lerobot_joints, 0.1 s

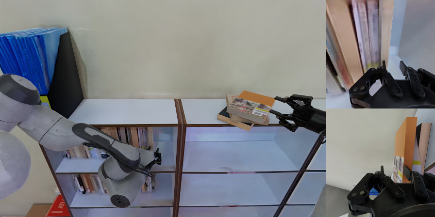R joints 50 -54 -104 -150 59 132 119, 446 -442 393, 77 64 3, 3 1 -100, 55. L joints -146 -88 139 -121 -153 104 48, 550 31 71, 93 -31 -18, -31 -95 0, 42. Camera -135 0 715, 87 -2 -50, -2 -100 1
{"right_j1.pos": 49.6, "right_j2.pos": -54.0, "right_j3.pos": -104.3, "right_j4.pos": -150.0, "right_j5.pos": 59.1, "right_j6.pos": 131.9, "right_j7.pos": 118.5, "right_grip.pos": 63, "left_j1.pos": -146.1, "left_j2.pos": -88.3, "left_j3.pos": 139.4, "left_j4.pos": -121.0, "left_j5.pos": -152.9, "left_j6.pos": 104.3, "left_j7.pos": 48.3, "left_grip.pos": 48}

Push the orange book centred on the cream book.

{"right_j1.pos": 55.7, "right_j2.pos": -55.7, "right_j3.pos": -103.5, "right_j4.pos": -148.4, "right_j5.pos": 63.1, "right_j6.pos": 137.7, "right_j7.pos": 117.3, "right_grip.pos": 63, "left_j1.pos": -148.7, "left_j2.pos": -90.1, "left_j3.pos": 137.8, "left_j4.pos": -116.5, "left_j5.pos": -154.7, "left_j6.pos": 105.0, "left_j7.pos": 48.4, "left_grip.pos": 48}
